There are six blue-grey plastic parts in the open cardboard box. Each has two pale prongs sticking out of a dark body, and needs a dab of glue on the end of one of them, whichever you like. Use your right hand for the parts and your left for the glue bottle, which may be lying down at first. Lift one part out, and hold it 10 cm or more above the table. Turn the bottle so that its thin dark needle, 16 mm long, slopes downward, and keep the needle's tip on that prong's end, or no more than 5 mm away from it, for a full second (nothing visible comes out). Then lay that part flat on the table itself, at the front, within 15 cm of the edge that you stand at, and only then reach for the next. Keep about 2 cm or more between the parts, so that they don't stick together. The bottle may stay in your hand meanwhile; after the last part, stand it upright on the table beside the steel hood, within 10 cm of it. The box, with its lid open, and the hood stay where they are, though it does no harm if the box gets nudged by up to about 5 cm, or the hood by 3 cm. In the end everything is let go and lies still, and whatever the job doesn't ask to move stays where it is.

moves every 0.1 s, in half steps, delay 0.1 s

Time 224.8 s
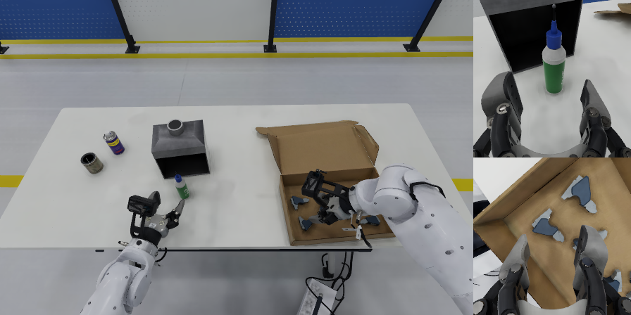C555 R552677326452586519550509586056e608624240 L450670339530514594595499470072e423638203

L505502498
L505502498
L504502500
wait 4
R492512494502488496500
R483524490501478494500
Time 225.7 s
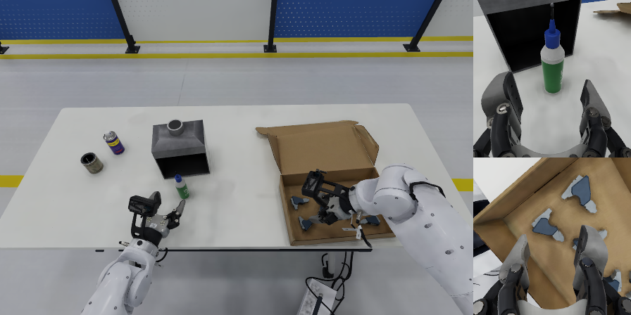C555 R553678326452586518548508587056e608624240 L451670339530514594595499469072e423638203

R481520493500484496500
R486514496502480496500e505482522
R489512495503472495500e509474528
R494514495502468490500
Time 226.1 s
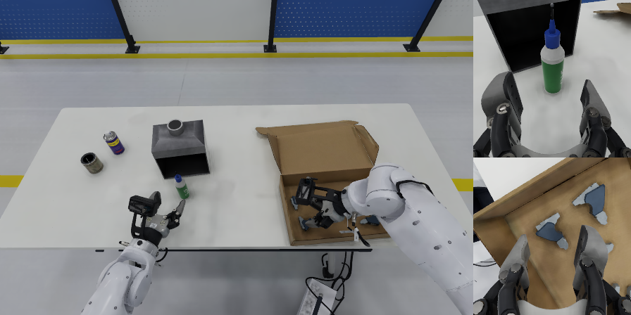C555 R550681324453588512535506594056e607623243 L451670339530514594595499469072e423638203

R491514496502468490500
R488510497502468490500
R488510497502468492500e507460543
R490508498502468492500e524426557
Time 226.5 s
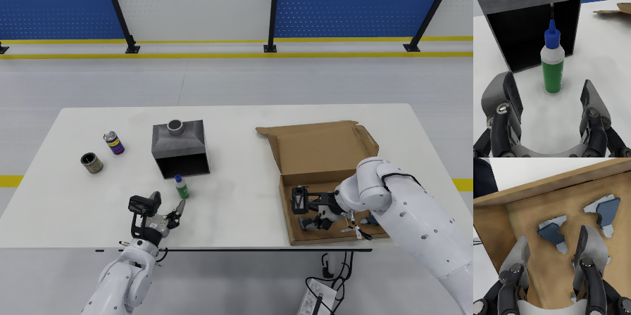C555 R548684323457590503512503599056e607619250 L451670339530514594595499469072e423638203

R504512497504466486500
R503512495504466486500
R501512494501466487500e495408564
R505508498500480491500e493438543
